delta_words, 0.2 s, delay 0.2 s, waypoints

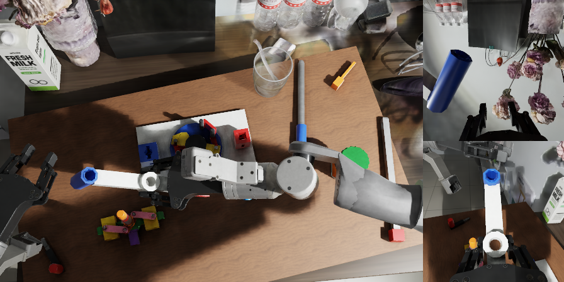R -109 763 182, -95 29 5, 3 -9 100, 32. L -273 695 208, 38 9 92, -92 11 37, 34. Camera 1042, 0 95 32, 100 0 0

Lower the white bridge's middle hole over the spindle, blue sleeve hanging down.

R left 14 down 20 away 21 tipnear 7 cw 12 tipright 20 close 12 L left 37 down 6 near 11 tipnear 20 ccw 14 tipright 14 open 1
